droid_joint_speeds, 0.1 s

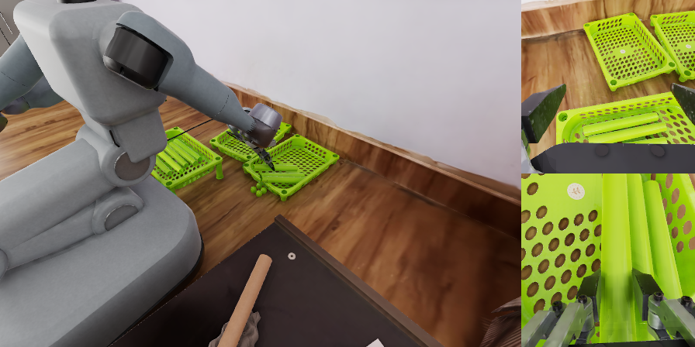R joints -17 73 -55 67 114 -3 77, 506 -163 84, 27 -39 -88, -42 -87 25, 29. L joints 116 -76 -73 -136 -19 32 39, 304 325 381, 79 -23 -57, -28 -96 -1, 101. Camera -249 -723 866, 58 49 -66, 64 -77 0

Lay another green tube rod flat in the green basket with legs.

[0.30, -0.37, -0.36, 0.71, 0.20, -0.05, -0.01, 1.00, 0.00, 0.00, 0.00, 0.00, 0.00, 0.00, 0.00, 0.00]
